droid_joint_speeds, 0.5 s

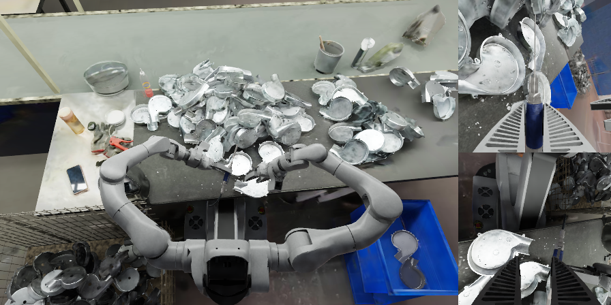R joints 58 -71 -146 -125 -11 42 42, 381 -116 214, 9 43 -90, -6 90 43, 54. L joints -15 51 126 -91 -128 43 -25, 459 1 134, -5 -81 -59, -31 -54 78, 29. Camera -107 13 1402, 47 -1 -88, 2 -100 2

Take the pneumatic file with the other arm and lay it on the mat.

[0.02, 0.00, -0.02, 0.00, 0.00, 0.00, -0.01, 0.53, -0.09, -0.34, 0.02, 0.59, 1.36, 0.07, -0.97, 1.00]
